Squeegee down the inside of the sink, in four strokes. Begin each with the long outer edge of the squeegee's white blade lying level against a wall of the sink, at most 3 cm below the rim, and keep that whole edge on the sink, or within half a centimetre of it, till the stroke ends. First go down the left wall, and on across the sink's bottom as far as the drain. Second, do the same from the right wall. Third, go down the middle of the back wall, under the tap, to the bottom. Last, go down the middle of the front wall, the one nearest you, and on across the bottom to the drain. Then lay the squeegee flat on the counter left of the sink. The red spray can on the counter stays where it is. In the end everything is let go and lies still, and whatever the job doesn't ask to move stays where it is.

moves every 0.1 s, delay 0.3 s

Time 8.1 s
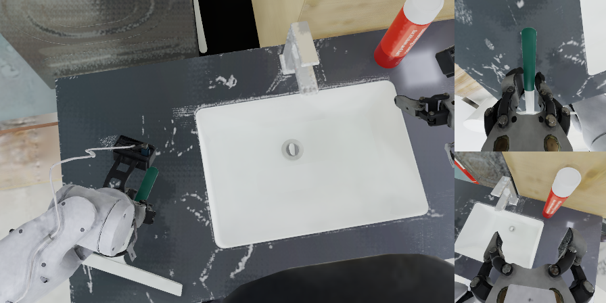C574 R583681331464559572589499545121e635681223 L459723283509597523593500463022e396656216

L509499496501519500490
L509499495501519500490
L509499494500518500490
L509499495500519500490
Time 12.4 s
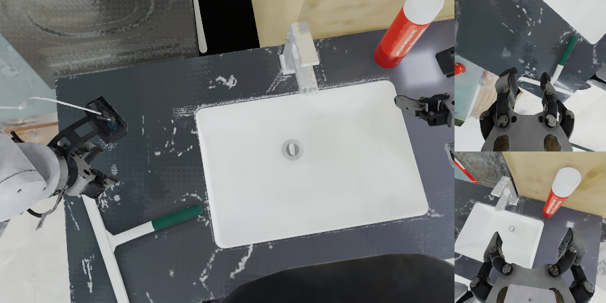C574 R583681331464559572589499545121e635681223 L445702297527593525569500428044e391642212

L478485520503489498500
L473483524504488498500
L481488516502492498500
L481488516502492498500
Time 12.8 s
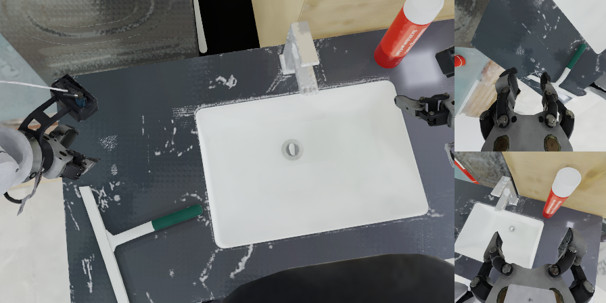C574 R583681331464559572589499545121e635681223 L437697304526591532578500438044e391641211

L479487519503490499500
L478486520504490499500
L482488517503492498500
L489493510502495499500
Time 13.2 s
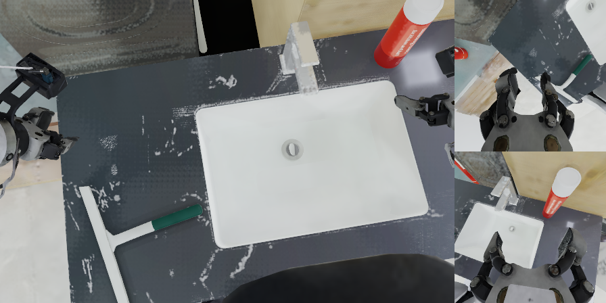C574 R583681331464559572589499545121e635681223 L428692311523590538586500448044e391640212

L492494508501496499500
L492494508501496500500
L491493509502496500500
L493494507502497499500
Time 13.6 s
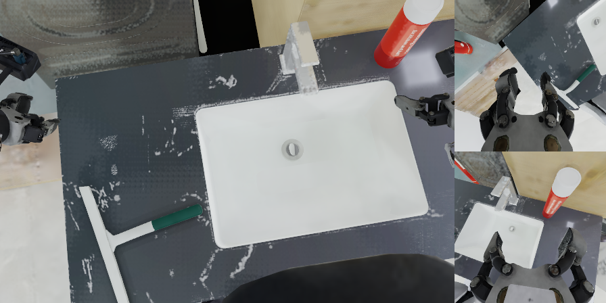C574 R583681331464559572589499545121e635681223 L422689316521588543590500457044e391640213

L493495506501497499500
L494495506501497500500
L495495506501497500500
L495495505
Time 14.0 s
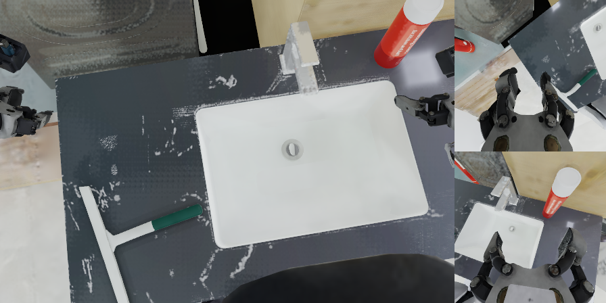C574 R583681331464559572589499545121e635681223 L419687319519587545592500461044e391640214

L495495504501498499500
L497496503
L499497501
L499498501
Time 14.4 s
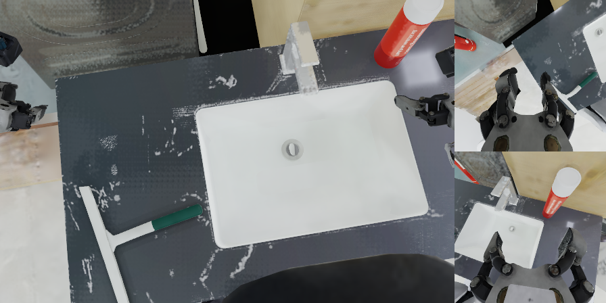C574 R583681331464559572589499545121e635681223 L416686320518587546593500464044e391640214

L500498501
L500498501
L500498500
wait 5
R487503494500496500460
R473506489500491500460
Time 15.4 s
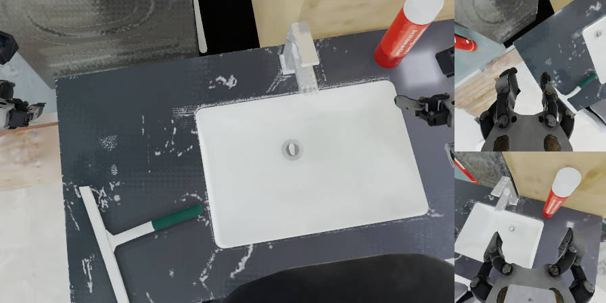C574 R583681331464559572589499545121e635681223 L416686321518586547594500465044e391639214

R465508485499488500460
R465508485499489500460
R465506485500489500468
R476504489500492500482e503495502
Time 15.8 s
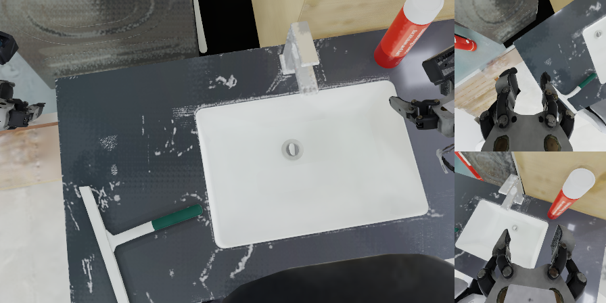C574 R577682328459559569585499552083e635681223 L416686321518586547594500465044e391639214

R476504490499492500495e503495504
R471507487499490499500
R465507485500488499500
R476504489500492500500
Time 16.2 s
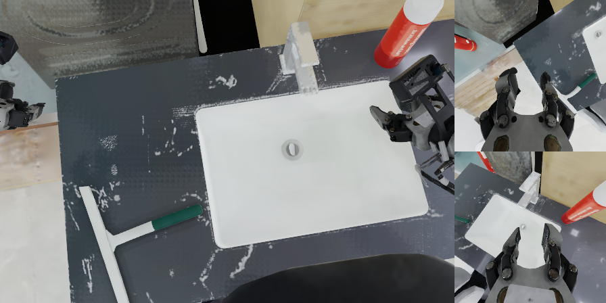C574 R565685322450560563578499563046e635681223 L416686321518586547594500465044e391639214

R477504490500492500500
R470505487500490500500
R465507485500489500500
R476504490500492500500
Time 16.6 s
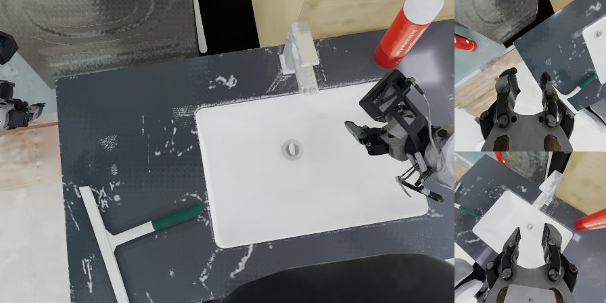C574 R554687317443561555569499573046e635680226 L416686321518586547594500465044e391639214

R476504490500492500500
R471506488500490499500
R466508485500489499500
R477504491500492500500
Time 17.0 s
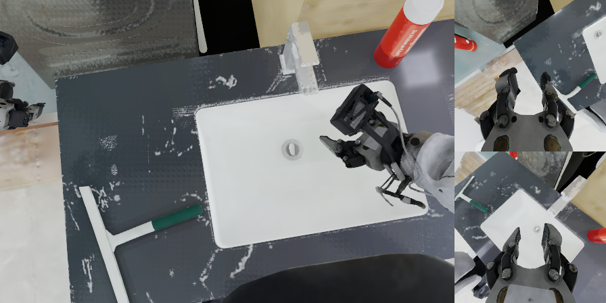C574 R543690312436561547559499581046e633682230 L416686321518586547594500465044e391639214

R477505490499492500500
R472507488499490500500
R466508485500488500500
R477505491500493500500
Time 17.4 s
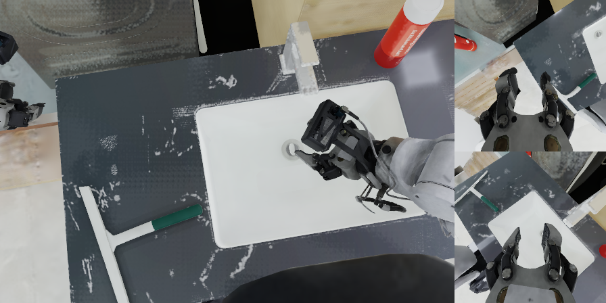C574 R532692307431562538548499588046e629684234 L416686321518586547594500465044e391639214

R476505491500493500500
R471508489500490499500
R466509485499488500500
R477505491500492500500
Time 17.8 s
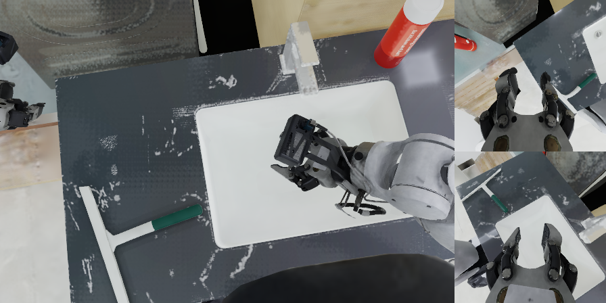C574 R521695302427562528536499593046e624687239 L416686321518586547594500465044e391639214

R477506491500493500500e489501513
R472508488500490499500e486501515
R467510485500488499500
R477506491500492500500
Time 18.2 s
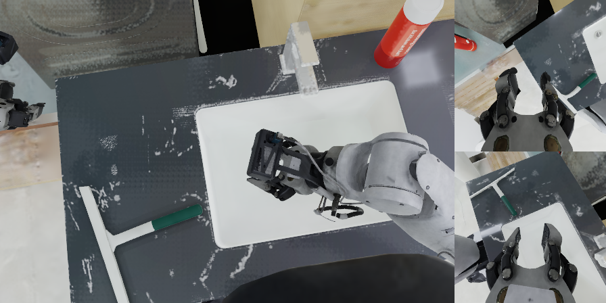C574 R511698296424562518523499597046e617690243 L416686321518586547594500465044e391639214

R477507491499492500500
R472509489500490499500
R467511486500489499500
R477507490500493500500
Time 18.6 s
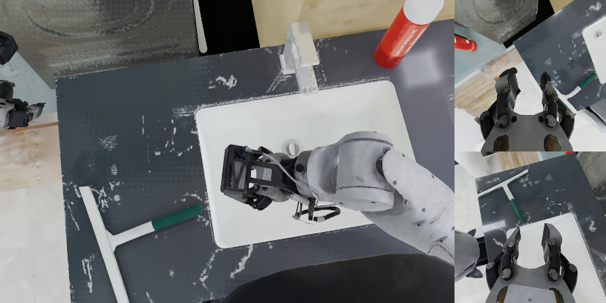C574 R500701291423563507509500600046e610691248 L416686321518586547594500465044e391639214

R478508491500492500500e486498512
R473511489500489499500e481497515
R468513486500488499500
R477508490500492500500
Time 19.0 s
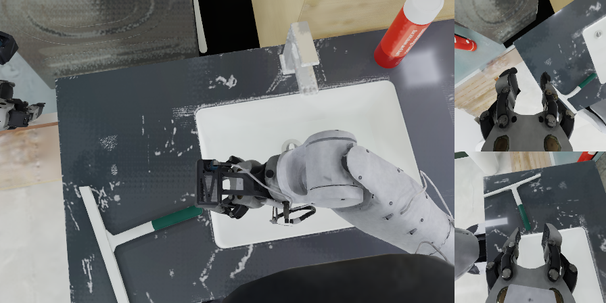C574 R489705286423563497496500600046e602693252 L416686321518586547594500465044e391639214

R479510491500492499500
R477513491500491499500
R476513490500491500500
R481511492500493499500
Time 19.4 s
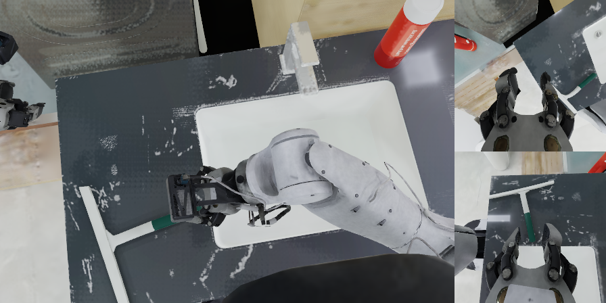C574 R479709281424564486482500598046e594692256 L416686321518586547594500465044e391639214

R487508495500495499500
R490508497500496500500
R493509498500497500500
R494509497500497499500
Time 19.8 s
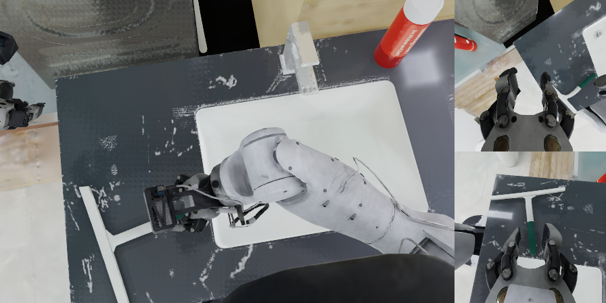C574 R471714277427565478471500596046e586692258 L416686321518586547594500465044e391639214

R495507498500497500500e498494507
R496505499e500493508
R498506500500498499500
R498506499
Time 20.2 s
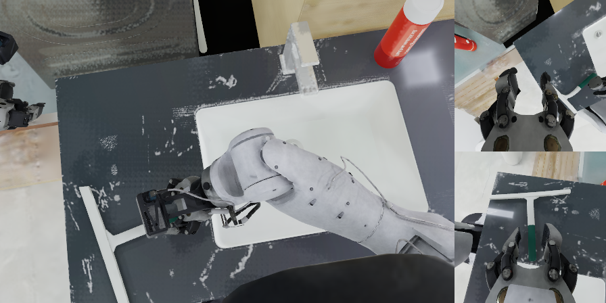C574 R468717276428565474466500594046e583692259 L416686321518586547594500465044e391639214

R496505499500498500500
R497505499
R498503500e500495506
Re501495506
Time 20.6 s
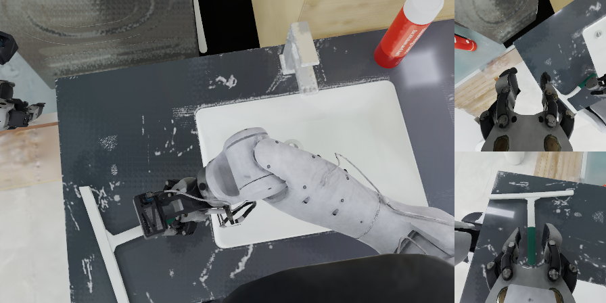C574 R467719276429565472464500593046e583690261 L416686321518586547594500465044e391639214

hold
hold
hold
R501503500
